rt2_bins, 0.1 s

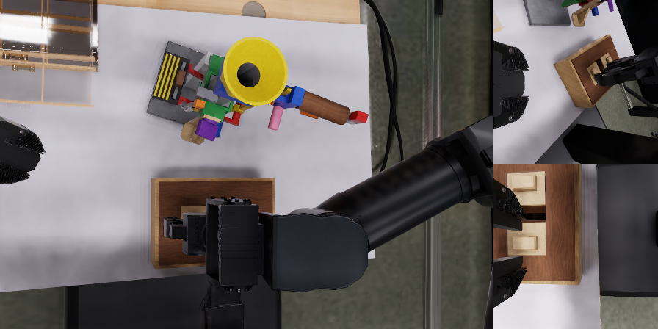R 222 55 130, -1 0 -100, 1 100 0, 32. L 324 295 203, -31 -66 -68, -86 50 -10, 0. Camera 292 202 876, 4 -30 -95, -1 -95 30

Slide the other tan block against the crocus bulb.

0 128 128 126 128 128 128 153 128 128 128 128 128 128 255
